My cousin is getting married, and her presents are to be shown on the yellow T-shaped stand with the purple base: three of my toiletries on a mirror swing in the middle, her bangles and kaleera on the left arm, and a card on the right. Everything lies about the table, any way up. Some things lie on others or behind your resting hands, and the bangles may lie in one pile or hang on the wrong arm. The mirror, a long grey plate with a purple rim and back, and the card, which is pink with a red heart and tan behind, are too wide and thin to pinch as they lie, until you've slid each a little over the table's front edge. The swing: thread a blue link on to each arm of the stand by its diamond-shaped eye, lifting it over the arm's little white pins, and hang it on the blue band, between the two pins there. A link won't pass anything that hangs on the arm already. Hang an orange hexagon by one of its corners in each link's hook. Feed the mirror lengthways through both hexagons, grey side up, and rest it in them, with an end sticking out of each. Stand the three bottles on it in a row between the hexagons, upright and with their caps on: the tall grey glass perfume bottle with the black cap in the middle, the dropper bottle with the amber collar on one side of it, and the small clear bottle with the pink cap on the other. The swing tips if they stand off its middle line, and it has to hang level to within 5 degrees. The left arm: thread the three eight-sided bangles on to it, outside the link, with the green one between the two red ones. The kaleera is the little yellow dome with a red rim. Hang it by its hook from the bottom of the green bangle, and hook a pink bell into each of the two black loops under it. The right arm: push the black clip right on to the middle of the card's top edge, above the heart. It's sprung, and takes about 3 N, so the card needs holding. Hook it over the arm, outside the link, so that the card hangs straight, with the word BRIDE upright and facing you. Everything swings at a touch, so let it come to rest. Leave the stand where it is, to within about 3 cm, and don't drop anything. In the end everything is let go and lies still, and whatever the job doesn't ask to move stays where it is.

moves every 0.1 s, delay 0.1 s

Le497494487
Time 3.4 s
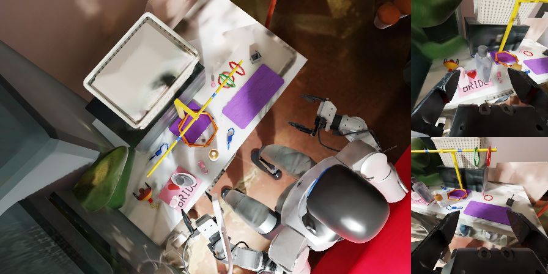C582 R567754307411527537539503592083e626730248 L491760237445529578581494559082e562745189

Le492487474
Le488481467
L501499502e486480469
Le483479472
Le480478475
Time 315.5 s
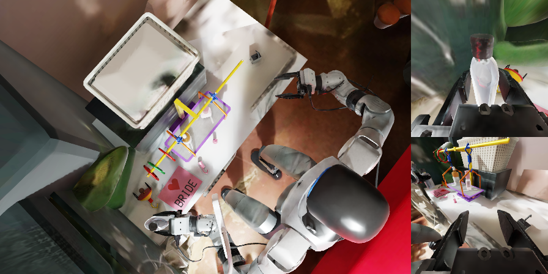C582 R554761326402518493493501600050e617727297 L459770218402518499499501600041e526739186

L498489500
L498495500
L497495498
L497495499
L497495499
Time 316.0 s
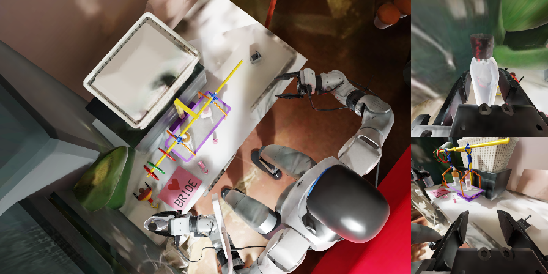C582 R554761326402518493493501600050e617727297 L459767218402518499499501600041e525737184

L497495499
L497495499
L497495499
L497495499
L497495499
L498496499
L498497500
L499498500
L499498500
L499498500
L499498500
L499498500
L499498500
L499498500
L499498500
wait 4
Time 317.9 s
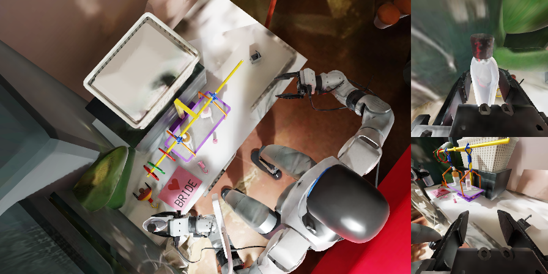C582 R554761326402518493493501600050e617727297 L458766218401517498498500600041e525737184

L511496511500507500490
L521492521500514500490
L521493521499514500490
L524493525499516500490
L528492527499518500490
L524494523499515500490
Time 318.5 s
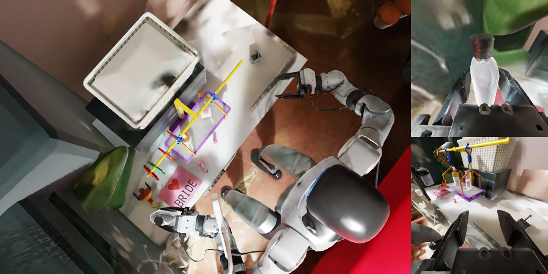C582 R554761326402518493493501600050e617727297 L465763225403517515515500599041e525734181

L525493524500515500490
L528493526499517500490
L525494523499515500490
L526495524500516500490
L529495527499517499490
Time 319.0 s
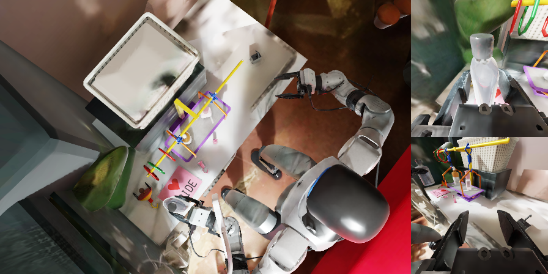C582 R554761326402518493493501600050e617727297 L475759235408516536536500593041e525730178

L526496523499515499490
L527497525499516499490
L529496528500517500490
L525497524500515500490
L526497525500515500490
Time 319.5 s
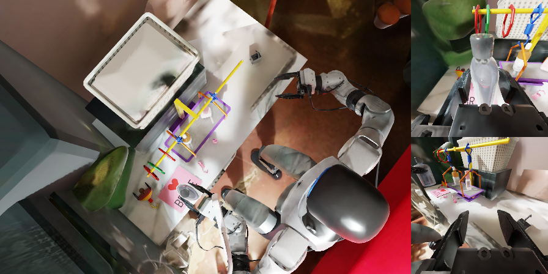C582 R554761326402518493493501600050e617727297 L485756246419517556557500582041e524729178

L529498528499517499490
L526498526500515499490
L527499526500515499490
L529499529500516499490
L530498530500516499490
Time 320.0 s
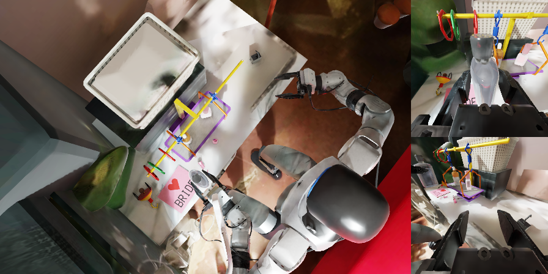C582 R554761326402518493493501600050e617727297 L494754257432517572573501568041e522730180

L529499531500513499490
L528499533499511499490
L523499527499509499490
L518501528499504499490
L515503532499499499490
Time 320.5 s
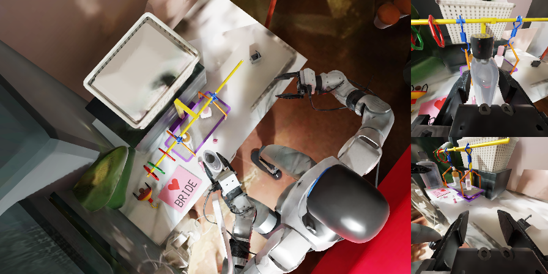C582 R554761326402518493493501600050e617727297 L503753270445517582583501556041e520736187

L513502526
L504506520498494500490
L499505519498491500490
L499502524500491500490
L499502514499494501490
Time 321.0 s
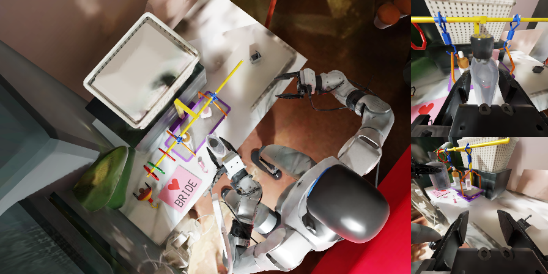C582 R554761326402518493493501600050e617727297 L505753282439517577578499562041e522743200

L498503510499495500490
L497500510500494500490
L497499512501494500490
L497499510500495501490
L498500509500496501490
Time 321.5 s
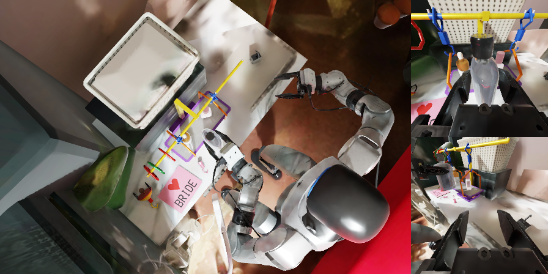C582 R554761326402518493493501600050e617727297 L502754286431518570571501570041e523746207

L499498509501496501490
L499498510501496501490
L500497509501497501490
L502497507
L504497504
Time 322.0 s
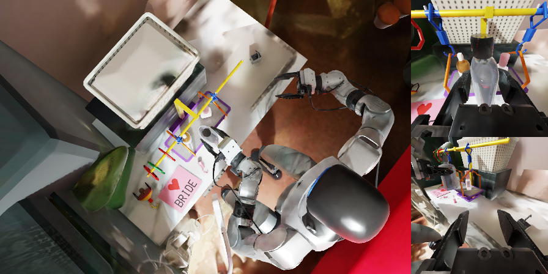C582 R554761326402518493493501600050e617727297 L499755288426518565566502575041e524747212

L505496504
L505495504
L505496504
L506496505
L506496505
L506496505
L506495505
L506495505
L506495505
L506495505
L506495505
L505496504
L504498502
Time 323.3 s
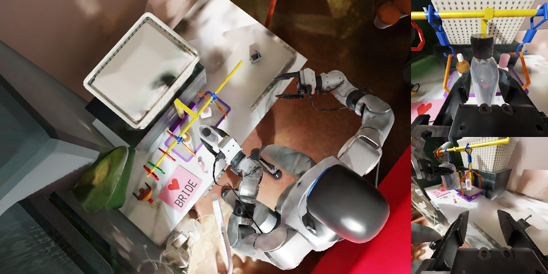C582 R554761326402518493493501600050e617727297 L499754288426518564566502575041e525747213

L503499501
L502500501
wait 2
L495500505500499499490
L490501510500497499490
L485502513500496499490
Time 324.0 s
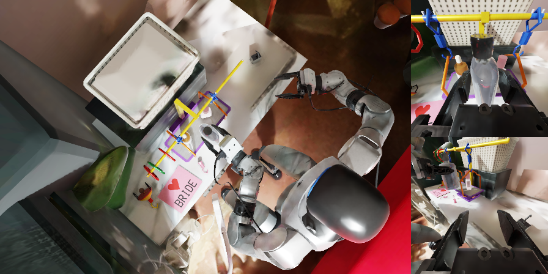C582 R554761326402518493493501600050e617727297 L499753290426516565566501575041e525747214

L484504512499495499490
L488504506499496499490
L490503506500497498490
L490503506500497498490
L490502508500497498490
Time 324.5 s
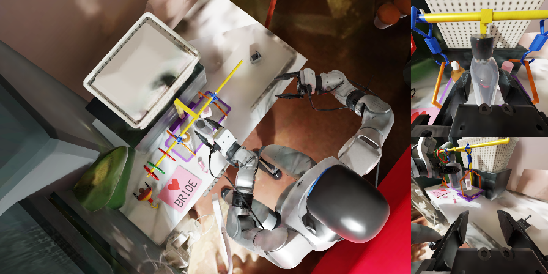C582 R554761326402518493493501600050e617727297 L494754294422517561562502578041e524747219

L493502505
L494502504
L494502504500498499490
L493501506
L494501505501498499490
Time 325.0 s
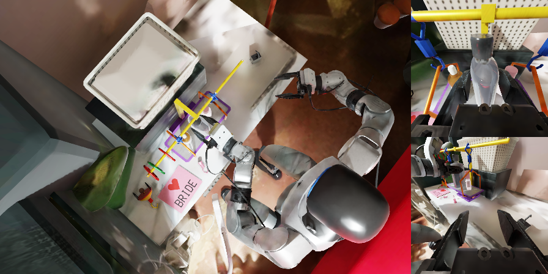C582 R554761326402518493493501600050e617727297 L491754297421517559560502580041e524746222

L495501503
L497501502
L498500501
L499500501
hold
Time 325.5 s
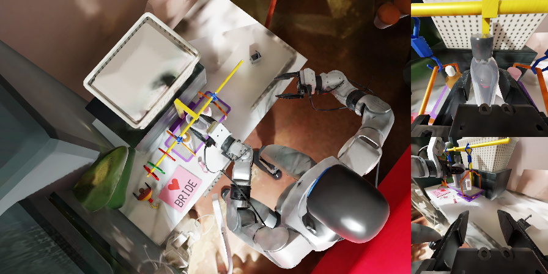C582 R554761326402518493493501600050e617727297 L490755297420518558559502581041e524746224

hold
hold
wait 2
L499500501
hold
L499501500
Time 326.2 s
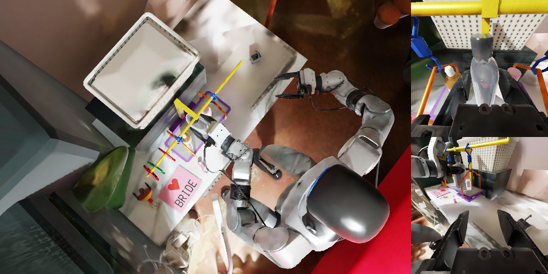C582 R554761326402518493493501600050e617727297 L490755298420517558559501581041e525746224

L499502500
L499502500
L499504500
L500504500
L500504499
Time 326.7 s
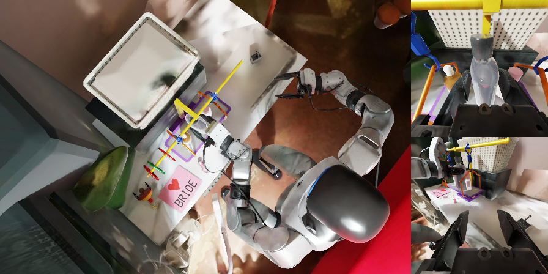C582 R554761326402518493493501600050e617727297 L490756298420518558559501581041e525746224

L500503499
L501503499499500500514
L501502499499500500510
L501502499499500500507
L501504499
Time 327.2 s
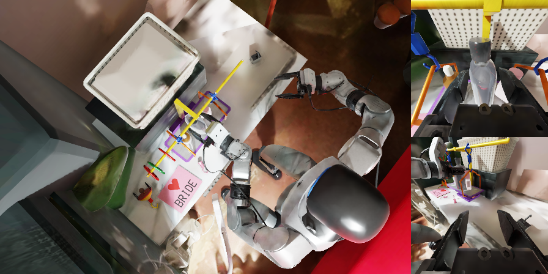C582 R554761326402518493493501600050e617727297 L489756298420516558558500581051e525746224

L501504499
L501504499
L508504494
L515504488
L521504485
L521503484
L515503490
